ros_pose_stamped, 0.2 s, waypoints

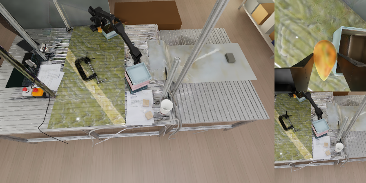R 398 -362 114, 20 -25 -95, -73 -68 2, 45. Camera 2 865 1084, 0 -45 -89, -100 0 0
pose: {position: {x: 0.3984, y: -0.3617, z: 0.1137}, orientation: {x: 0.906, y: -0.393, z: 0.141, w: 0.074}}
gripper: {position: 0.0454}

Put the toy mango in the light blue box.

pose: {position: {x: 0.3470, y: -0.4068, z: 0.1158}, orientation: {x: 0.890, y: -0.430, z: 0.133, w: 0.074}}
gripper: {position: 0.0392}
